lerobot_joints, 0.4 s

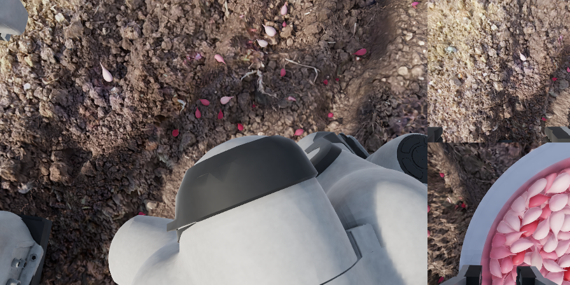R joints -10 -8 -51 -169 -21 163 49, 184 -475 227, 1 0 -100, -71 -70 -1, 27. L joints -1 -38 0 -160 0 121 45, 326 205 419, -2 0 -100, -1 -100 0, 78. Camera -9 -225 1161, 26 3 -96, 13 -99 0
{"right_j1.pos": -10.3, "right_j2.pos": -7.9, "right_j3.pos": -51.3, "right_j4.pos": -169.4, "right_j5.pos": -21.0, "right_j6.pos": 163.5, "right_j7.pos": 49.3, "right_grip.pos": 35, "left_j1.pos": -1.0, "left_j2.pos": -37.7, "left_j3.pos": 0.2, "left_j4.pos": -159.6, "left_j5.pos": -0.1, "left_j6.pos": 120.7, "left_j7.pos": 44.6, "left_grip.pos": 100}

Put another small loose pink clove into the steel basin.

{"right_j1.pos": -6.1, "right_j2.pos": 2.7, "right_j3.pos": -39.4, "right_j4.pos": -164.8, "right_j5.pos": -17.0, "right_j6.pos": 168.9, "right_j7.pos": 47.6, "right_grip.pos": 34, "left_j1.pos": -1.0, "left_j2.pos": -37.7, "left_j3.pos": 0.2, "left_j4.pos": -159.6, "left_j5.pos": -0.1, "left_j6.pos": 120.7, "left_j7.pos": 44.6, "left_grip.pos": 100}
